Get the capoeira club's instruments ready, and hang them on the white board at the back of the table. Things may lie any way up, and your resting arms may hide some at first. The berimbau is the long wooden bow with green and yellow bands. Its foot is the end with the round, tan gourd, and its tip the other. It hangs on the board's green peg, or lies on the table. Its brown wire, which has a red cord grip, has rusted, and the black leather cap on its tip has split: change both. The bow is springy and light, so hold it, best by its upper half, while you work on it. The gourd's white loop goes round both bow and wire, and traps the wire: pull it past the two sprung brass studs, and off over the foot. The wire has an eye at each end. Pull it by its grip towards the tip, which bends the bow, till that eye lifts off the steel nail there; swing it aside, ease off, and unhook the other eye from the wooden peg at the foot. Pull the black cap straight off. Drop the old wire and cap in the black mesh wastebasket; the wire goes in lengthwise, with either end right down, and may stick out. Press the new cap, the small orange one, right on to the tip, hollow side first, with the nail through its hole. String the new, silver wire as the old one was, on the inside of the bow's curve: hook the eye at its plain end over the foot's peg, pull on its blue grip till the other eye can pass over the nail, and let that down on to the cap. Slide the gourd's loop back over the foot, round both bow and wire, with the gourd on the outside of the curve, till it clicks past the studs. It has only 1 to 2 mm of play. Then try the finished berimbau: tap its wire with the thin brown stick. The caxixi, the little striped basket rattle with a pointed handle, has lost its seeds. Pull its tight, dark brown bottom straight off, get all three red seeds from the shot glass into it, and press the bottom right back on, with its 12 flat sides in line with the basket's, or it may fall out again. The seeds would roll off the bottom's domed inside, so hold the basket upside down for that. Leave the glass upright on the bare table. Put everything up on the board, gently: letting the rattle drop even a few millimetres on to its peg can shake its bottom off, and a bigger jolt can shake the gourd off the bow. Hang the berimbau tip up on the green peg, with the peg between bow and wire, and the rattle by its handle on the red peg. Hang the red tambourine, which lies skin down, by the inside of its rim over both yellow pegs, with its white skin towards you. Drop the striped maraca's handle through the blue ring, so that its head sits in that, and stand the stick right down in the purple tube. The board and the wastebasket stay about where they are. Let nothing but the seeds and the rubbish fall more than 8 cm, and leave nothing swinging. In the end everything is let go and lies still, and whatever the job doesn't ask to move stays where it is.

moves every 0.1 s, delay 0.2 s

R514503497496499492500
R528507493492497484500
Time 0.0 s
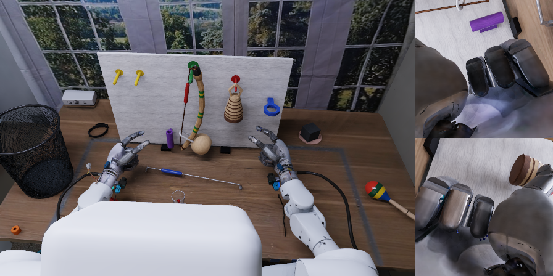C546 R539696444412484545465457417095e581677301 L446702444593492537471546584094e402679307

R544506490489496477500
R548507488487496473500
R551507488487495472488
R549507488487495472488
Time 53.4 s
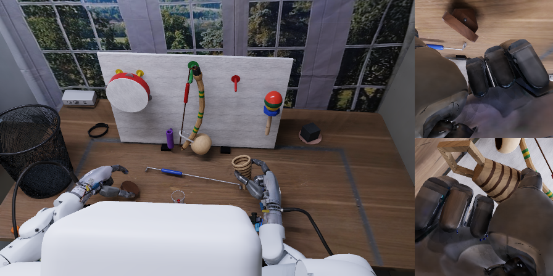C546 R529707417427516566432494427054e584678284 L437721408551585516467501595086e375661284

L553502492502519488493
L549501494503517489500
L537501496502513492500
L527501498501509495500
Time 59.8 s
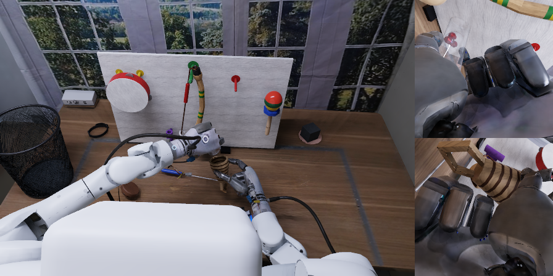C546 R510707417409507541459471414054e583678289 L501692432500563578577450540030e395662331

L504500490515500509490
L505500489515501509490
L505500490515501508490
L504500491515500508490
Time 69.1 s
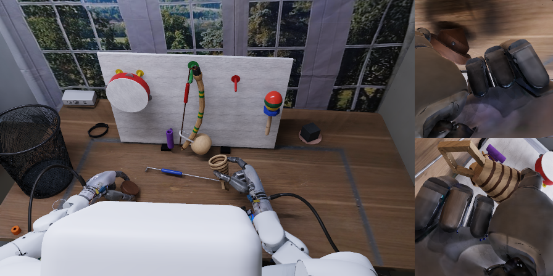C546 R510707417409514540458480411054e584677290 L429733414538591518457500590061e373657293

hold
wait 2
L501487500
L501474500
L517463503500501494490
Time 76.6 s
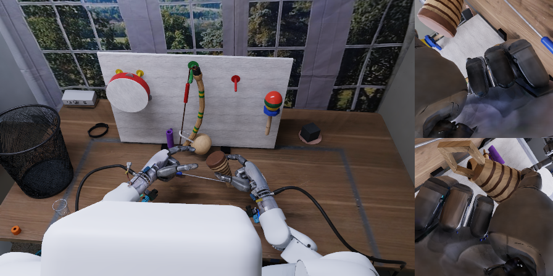C546 R512704415413534537464508407054e591672292 L482696414596527506484534593086e391675295

R504485501517493474490 L438504474499493514481
R504485502517493474490 L438507474498493514500
R504484504517494474490 L438509476498493513500
R504484505517493473490 L438510476499494513500
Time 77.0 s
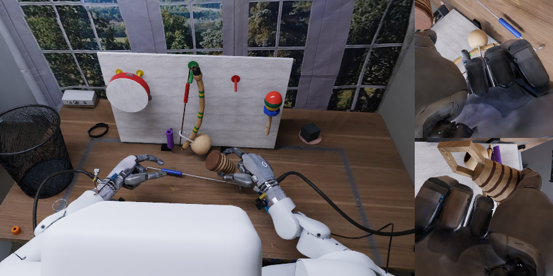C546 R513698414427556539484541410054e599664295 L457696405588545516469530590043e376661281

R504484507517493474490 L437512478499494512500
R505484509518493474490 L436513479498494511500
R505484510517493474490 L435515479498494511500
R505484511517493474490 L434515480499494511500
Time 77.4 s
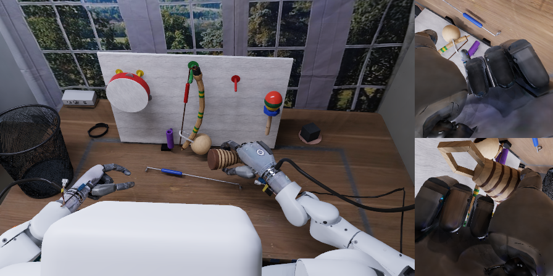C546 R515692417448570549514563423054e605656299 L433699397578559522457525587043e370648268

R505484512518494474490 L434516481499494510500
R504485513517494474490 L435517482498493510500
R504485514517493474490 L435518483498493510500
R504483515517493474490 L435517483499494509500
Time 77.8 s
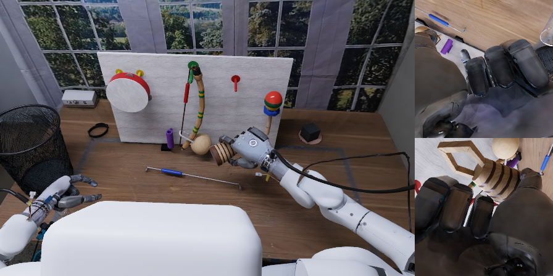C546 R517687421471573562546567442054e608648305 L407705390566570527447518583043e369642258

R505483517517493474490 L435518483499494509500
R504483518517493474490 L436519484499494509500
R505483521518493474490 L436520485499495508500
R504483521518493474490 L434521485499495508500
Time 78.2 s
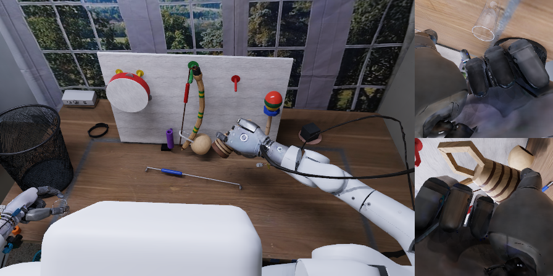C546 R519681427491564577576554464054e609643311 L382712384554578531439511579043e370641254

R504483524517494474490 L435521487499495508500
R503483525517493474490 L438520489500495507500
R503483526516493476490 L444520490500496507500
R503485525515494479490 L448519491500496506500
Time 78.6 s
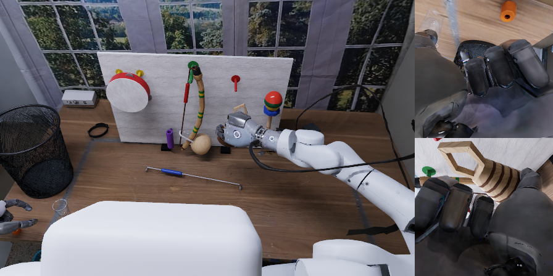C546 R521675436504543590595525484054e608639318 L357721379543584533434505575043e370642255

R503489520511496484490 L461514494500497504500
R502493514507497489490 L471510497500497503500
R501496507504499495490 L486505500
R500499503 L496501501
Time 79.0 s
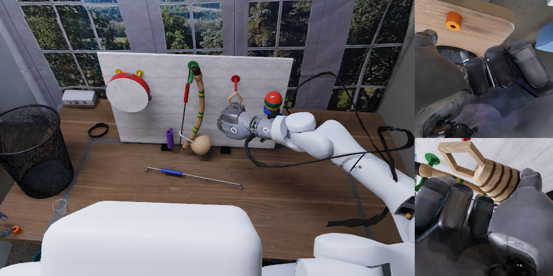C546 R522671443506528596600504492054e606637324 L342726376537586535430501572043e370645260

hold
hold
hold
hold
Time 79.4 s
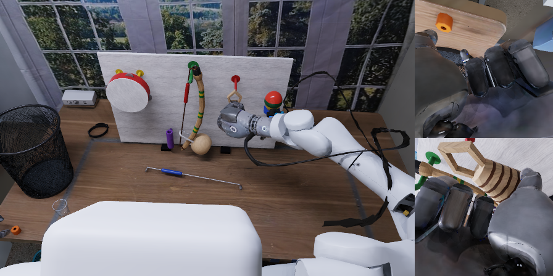C546 R522670444506526596600501493054e605637325 L339727375535587535430500571043e370646261

R502500506
R504500511500501501490
R504499516
R503499519
R503499521
R504500522
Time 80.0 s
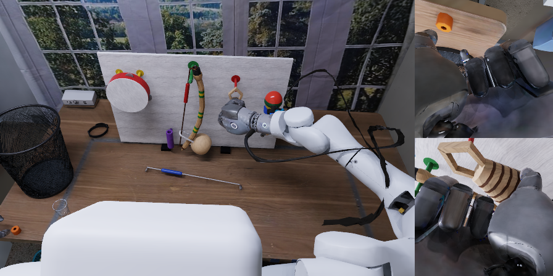C546 R523670450507526596600502492054e603638328 L339727376535587535430500571043e370646261

R503501519
R502503516
R502506509
R501507503
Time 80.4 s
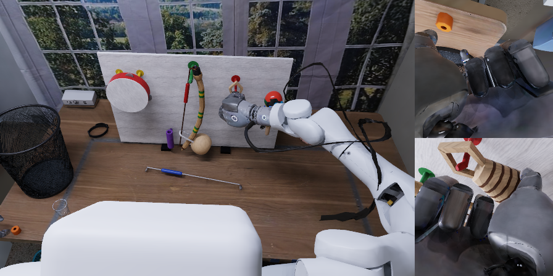C546 R524671457507526596600502492054e600639332 L339727376535587535430500571043e370646261

R500505500
R500503500
hold
hold
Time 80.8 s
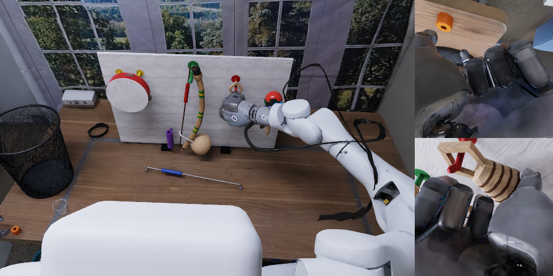C546 R524673458507526596600502492054e599639333 L339727376535587535430500571043e370646261

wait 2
R500502499
R499503499
R500503499500501501490
R500503499
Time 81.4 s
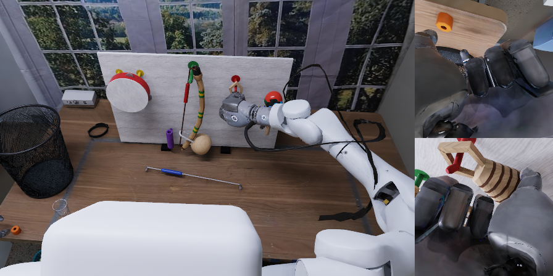C546 R524673458507526596600502492054e599640333 L339727376535587535430500571043e370646261

R499503498
R499501499
R500502500
R500502500
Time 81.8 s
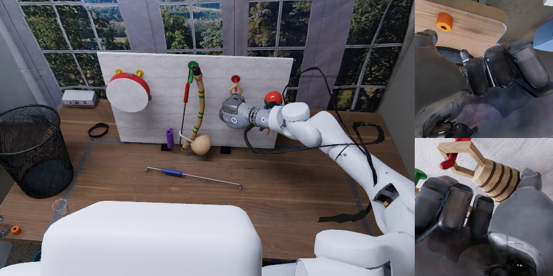C546 R524674458508526596600503491053e599640332 L339727376535587535430500571043e370646261

R500503500
R500503500
R501502500
R501502500
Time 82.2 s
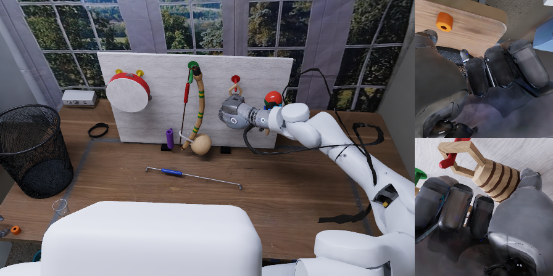C546 R524675458508525596600503491053e599641332 L339727376535587535430500571043e370646261

R501502500500500500533
R501502500500500500533
R501502499500500499525
R501502499
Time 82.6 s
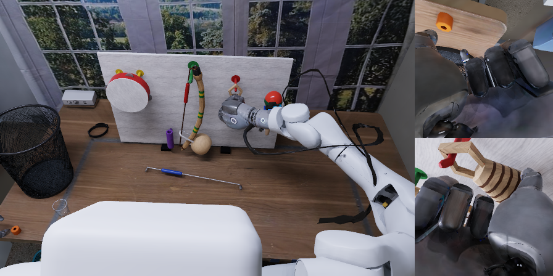C546 R524675458507525597600504491077e599641332 L339727376535587535430500571043e370646261

R500502499
R501502499
R501502499
R501502499
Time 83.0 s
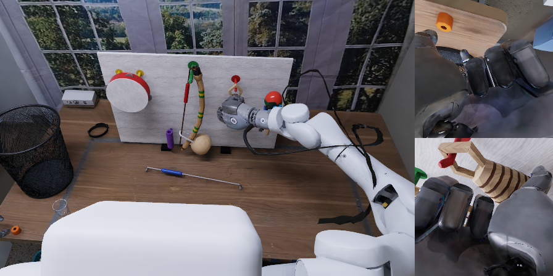C546 R524675458507525597600503492080e599641332 L339727376535587535430500571043e370646260

R501502499
R501502499
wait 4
R499498492 L505509501500494500500
R499496485 L510517503500487500500
R498495479 L515524502499488499500
R498493478 L515526503499492499500
R497494481 L510518505499496500500
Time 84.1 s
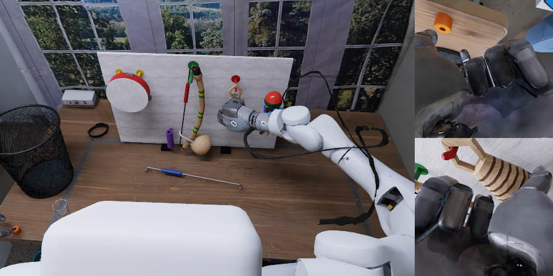C546 R524674453508525596600502491080e602640329 L342732377530587540421499562043e372648258

R498495486 L507511505
R499497493 L502505502500500500460
L500503500500500500460
L498502499500500500485
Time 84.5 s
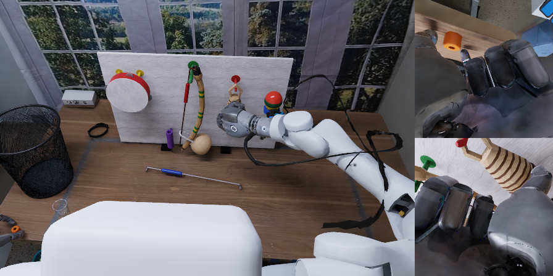C546 R523673447507525596600502492080e604639326 L345737379529587540419499559019e374651258

L499502498500500500485
L499502498500499500485
L499502498
L499502498
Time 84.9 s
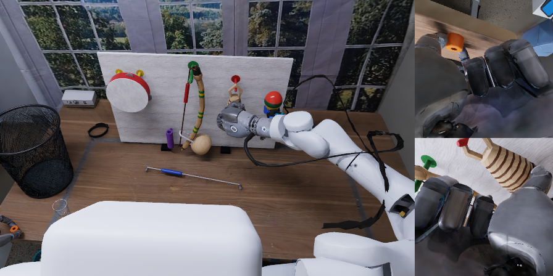C546 R523672447507525596600503492080e605639326 L345737379529587541419499559019e374652258

L500501498
L500501498
L500501499
L499502499
L499501499
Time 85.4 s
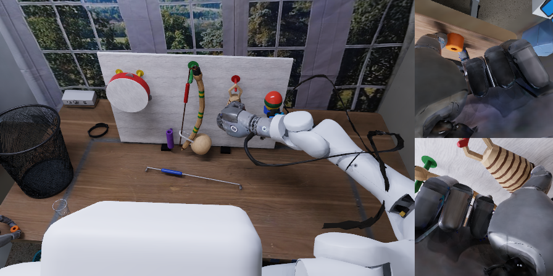C546 R523672447508525596600503492080e605639326 L345737379529587541419499559019e374651258

L499501499
L499501498
L499501498
L499501499
L499501499
L499501499
L499489498
L499477498
L515474494500502500490
L530478488500504500490
L550490485499506500490
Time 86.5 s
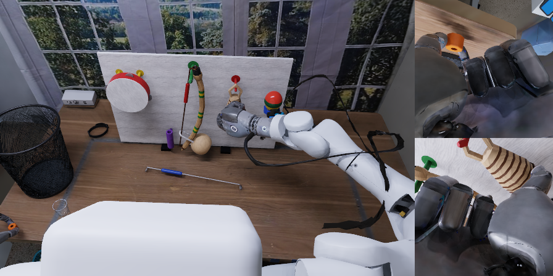C546 R523672447508525596600503492080e605639326 L346730379529587541420499559019e374648254

L560498485499506500490
L568501489500507499490
L569502492500506499490
L570502496499505499490
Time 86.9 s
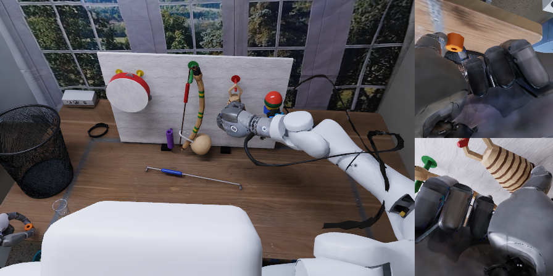C546 R523672447508525596600503492080e605639326 L368727374532587538425498566019e375644247

L572502498499505499490
L572501500500506499490
L571501502500506498490
L571500504501505498490e507519507
